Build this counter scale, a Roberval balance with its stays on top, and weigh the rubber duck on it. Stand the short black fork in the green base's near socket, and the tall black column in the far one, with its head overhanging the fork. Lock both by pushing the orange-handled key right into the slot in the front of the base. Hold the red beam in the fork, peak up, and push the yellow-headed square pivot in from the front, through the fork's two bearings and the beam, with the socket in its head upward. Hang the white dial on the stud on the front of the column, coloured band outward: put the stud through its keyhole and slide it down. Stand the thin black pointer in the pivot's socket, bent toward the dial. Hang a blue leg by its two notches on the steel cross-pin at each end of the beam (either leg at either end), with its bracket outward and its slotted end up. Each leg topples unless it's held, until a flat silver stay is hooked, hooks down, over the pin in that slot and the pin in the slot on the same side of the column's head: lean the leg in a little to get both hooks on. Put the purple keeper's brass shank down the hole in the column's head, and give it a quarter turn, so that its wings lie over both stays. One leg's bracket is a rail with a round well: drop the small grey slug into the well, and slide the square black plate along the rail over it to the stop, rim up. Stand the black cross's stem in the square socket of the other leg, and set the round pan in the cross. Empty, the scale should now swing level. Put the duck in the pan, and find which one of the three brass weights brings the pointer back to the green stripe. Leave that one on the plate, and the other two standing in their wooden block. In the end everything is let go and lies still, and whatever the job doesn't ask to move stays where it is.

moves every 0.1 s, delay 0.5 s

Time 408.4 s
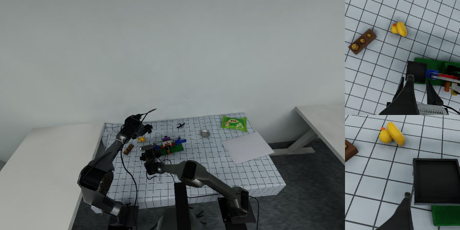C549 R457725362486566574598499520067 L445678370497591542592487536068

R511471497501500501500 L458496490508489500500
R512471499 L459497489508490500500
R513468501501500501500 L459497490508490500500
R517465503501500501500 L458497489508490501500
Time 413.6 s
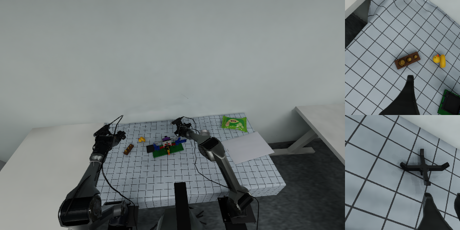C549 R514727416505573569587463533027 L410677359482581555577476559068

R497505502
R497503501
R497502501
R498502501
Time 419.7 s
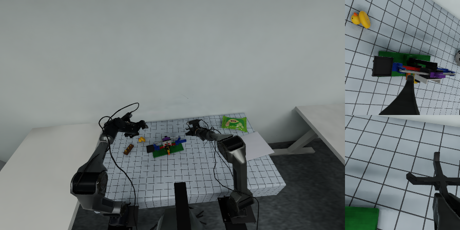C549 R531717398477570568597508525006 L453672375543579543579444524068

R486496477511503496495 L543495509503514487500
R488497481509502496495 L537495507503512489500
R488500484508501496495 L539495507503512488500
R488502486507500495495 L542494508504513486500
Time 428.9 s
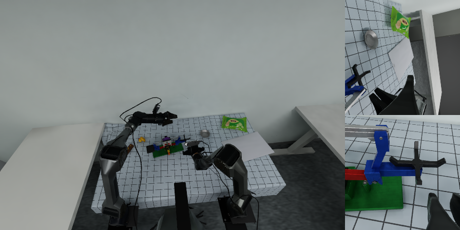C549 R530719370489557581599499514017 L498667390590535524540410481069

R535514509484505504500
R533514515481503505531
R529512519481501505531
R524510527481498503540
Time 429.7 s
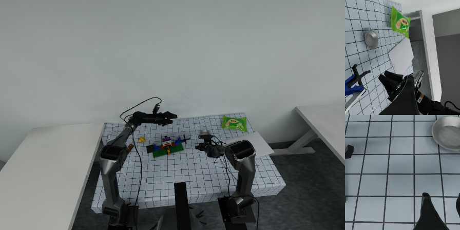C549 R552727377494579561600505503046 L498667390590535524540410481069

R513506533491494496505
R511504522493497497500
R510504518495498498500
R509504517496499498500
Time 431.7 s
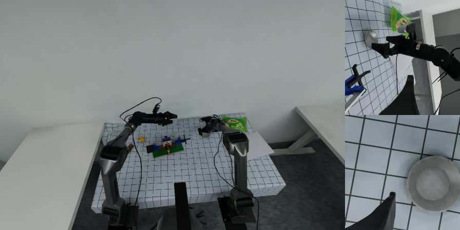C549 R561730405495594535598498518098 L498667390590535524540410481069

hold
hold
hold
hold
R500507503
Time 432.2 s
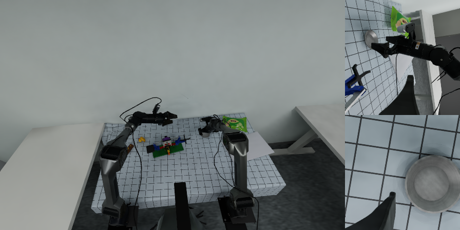C549 R561731405495594534599499517098 L498667390590535524540410481069

R500514505501501500500
R500516505
R499514506
R499510508
R498507509
R498506508
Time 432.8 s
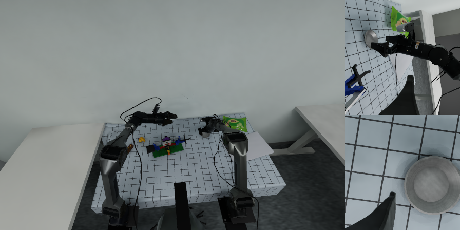C549 R562733405496594533599499516098 L498667390590535524540410481069

R498506508
R498506508
R498506508
R498503506
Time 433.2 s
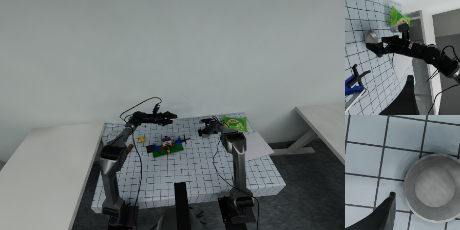C549 R562738406496594533599499515098 L498667390590535524540410481069

R498500505502500501488
R498498505502500501488
R498498504502500501494
R498499503
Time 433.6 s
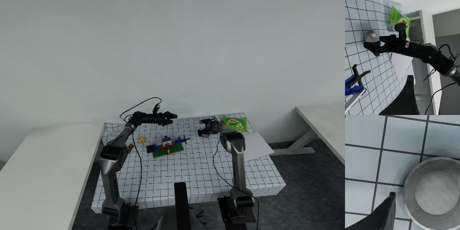C549 R562741407496594533599499515098 L498667390590535524540410481069

R498499503
R499499503
R499499502501500500492
R499499501501499500492
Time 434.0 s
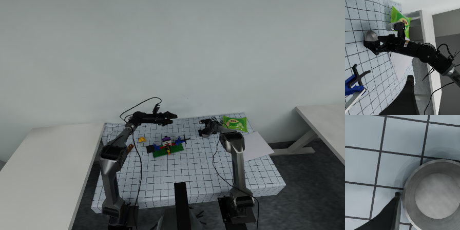C549 R562741408496594533599499515087 L498667390590535524540410481069

hold
hold
hold
hold
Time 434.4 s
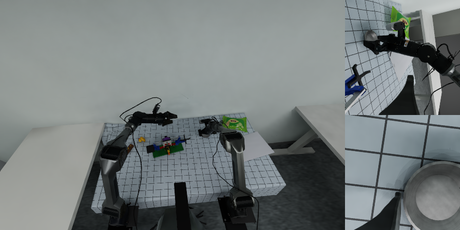C549 R561741408495594534599499515082 L498667390590535524540410481069

R500500499500500500460
R500500500500500500460
R500500499500500500460
hold
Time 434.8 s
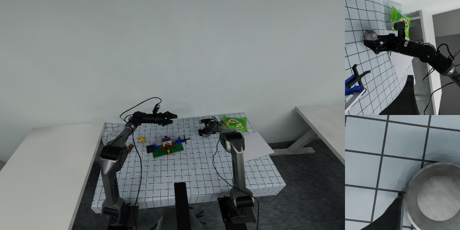C549 R561740409495594535599499515081 L498667390590535524540410481069

hold
hold
hold
hold
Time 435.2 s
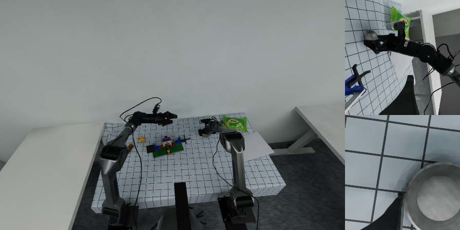C549 R561741409495594535599499515081 L498667390590535524540410481069

hold
R497488500500499500490
R493477500501497500490
R485466499502492499490
R476460499503488499490
R467460495502484499490
R461461491502481499490
R458464486501479498490
R457466483501478498490
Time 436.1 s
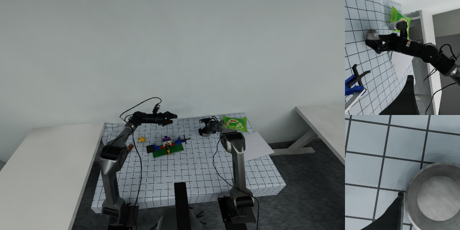C549 R561735409495593537598499517081 L498667390590535524540410481069

R459471479500478498490
R461475477499478498490
R471483481498484499490
R472486478497484499490
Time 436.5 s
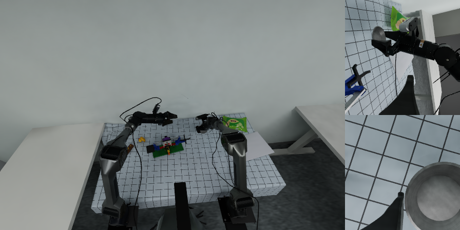C549 R550722408488591539593497536081 L498667390590535524540410481069

R470487474497482498490
R477491479498486499490
R476492477497486499490
R477495476496486499490
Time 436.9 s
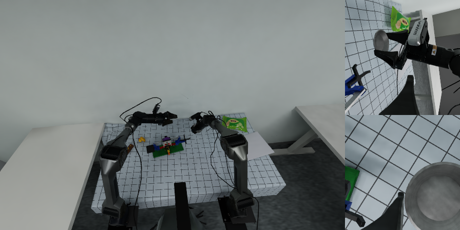C549 R537713401480591536582495558081 L498667390590535524540410481069

R482496479496488499490
R483498480497489499490
R484499481497490499490
R487500483497492499490
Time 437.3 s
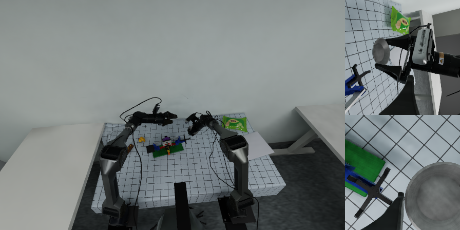C549 R531710396477592532573495569081 L498667390590535524540410481069

R488502485497493500490
R489503488497495500490
R489503490497496500490
R492502492498497500490
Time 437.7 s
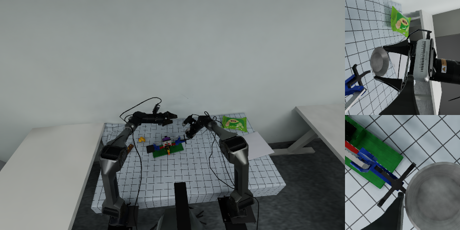C549 R527710390474593526564496577081 L498667390590535524540410481069

R492504493
R492506494
R491506496
R491508497
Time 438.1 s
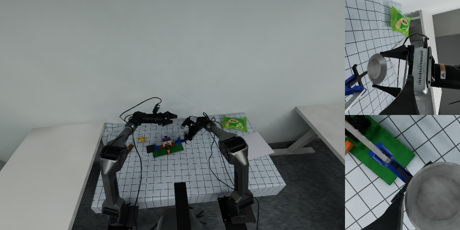C549 R524710387473593523560497580081 L498667390590535524540410481069

R493507499
R495506499
R496504499
R496503499
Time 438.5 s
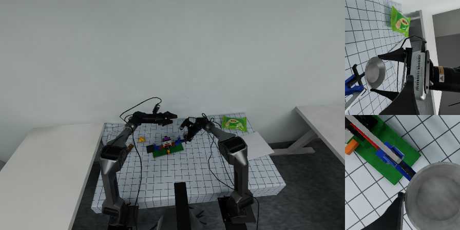C549 R522711385473594522558498581081 L498667390590535524540410481069

R496503499
R497503499
R497502499
hold
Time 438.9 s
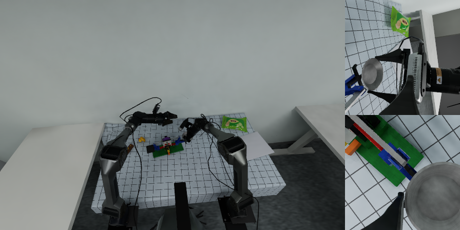C549 R521713385473594522557498582081 L498667390590535524540410481069

hold
hold
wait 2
R499501500
R497503500500499499490
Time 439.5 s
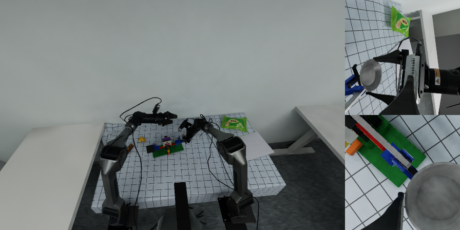C549 R520713384473594521557498582081 L498667390590535524540410481069

R495504499
R495505499499498499490
R496504500
R496504501
R496504501
R495505502
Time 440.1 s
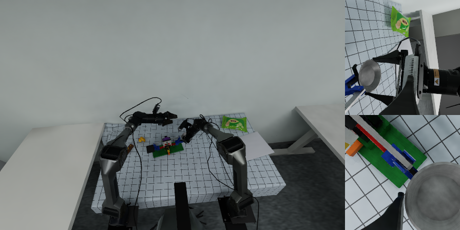C549 R519714384473594520557499582081 L498667390590535524540410481069

R496505502
R497505502
R498506502
R499507501
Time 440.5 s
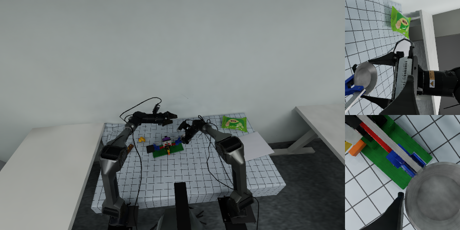C549 R518717383473594519557499582081 L498667390590535524540410481069

R500506501
R501504500
R501502499
R501501499
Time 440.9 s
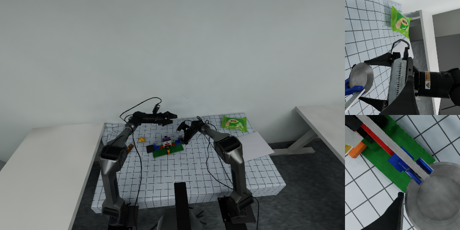C549 R517718384473594520556499583081 L498667390590535524540410481069

R501502499
hold
hold
hold
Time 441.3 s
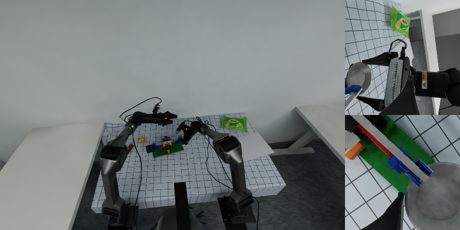C549 R517719384473594520557498582081 L498667390590535524540410481069

R501501499500499499514 L493507501504500504500
R500500499500499499511 L485514502507501507500
R503490497500500500509 L477521503511502511500
R506479495 L470524505513502513500
R509470489501502500500 L465526506515502515500
R512465485502504501500 L463526507516503516500
R511475488501504500500 L473516505513502512500
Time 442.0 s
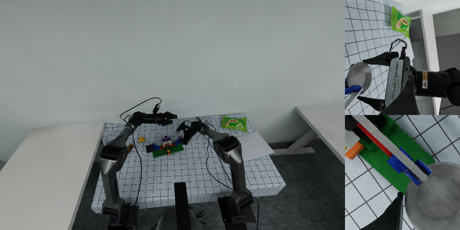C549 R517719384473594520557498582091 L497669389590536524541411479069

R513476484502505501500 L474516505512503512500
R516474478503507501500 L473518505513504513500
R515475480504507502500 L474516505511503512500
R515472482506509503500 L473517505511503512500
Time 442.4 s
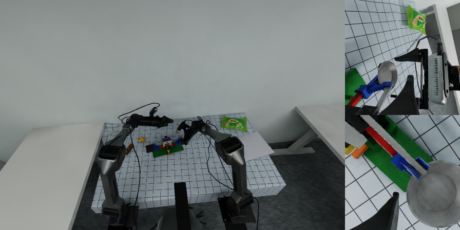C549 R518712381473594522558497582091 L487679390584547526554423465069

R515470480507509503500 L473518505510504512500
R517468477507510503500 L473519505510504512500
R517467475507510504500 L472521505510505513500
R516467474507510504500 L472523505509505513500
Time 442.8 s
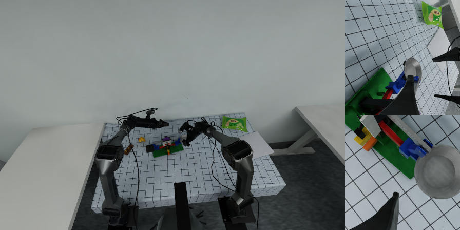C549 R522705374473593525561497579091 L480685390580553527559433455069

R516467473508510505500 L472524505509505513500
R511476483506508503500 L479519504506503509500
R511476482506507504500 L478519504506504509500
R512473479506508505500 L476520504506505510500
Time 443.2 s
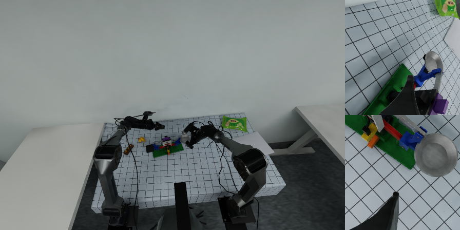C549 R527696366473590533569495572091 L473690391575560528564445446069

R514469474507509506500 L473523504507506512500
R510477482505507504500 L479518503505504510500
R511478480505507504500 L479519503505504510500
R514476475504508504500 L476520504506505510500
